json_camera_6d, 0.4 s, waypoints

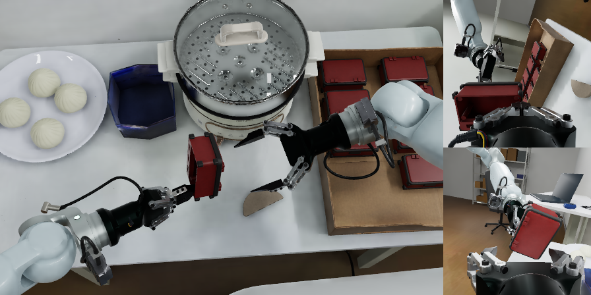R 42 38 886, -92 36 11, -32 -90 29, 89. L -43 74 913, 86 -35 38, -8 64 77, 3. Camera 1094, 0 -39 -92
{"right": {"position": [0.042, 0.038, 0.886], "rotation": [-0.208, -0.234, -0.950, -0.319, -0.902, 0.292], "gripper": 0.089}, "left": {"position": [-0.043, 0.074, 0.913], "rotation": [0.512, 0.686, -0.517, -0.081, 0.638, 0.766], "gripper": 0.003}}

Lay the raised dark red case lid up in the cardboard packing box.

{"right": {"position": [-0.015, 0.042, 0.843], "rotation": [-0.023, -0.303, -0.953, -0.281, -0.913, 0.297], "gripper": 0.090}, "left": {"position": [-0.036, 0.069, 0.892], "rotation": [0.525, 0.795, -0.303, 0.099, 0.296, 0.950], "gripper": 0.000}}
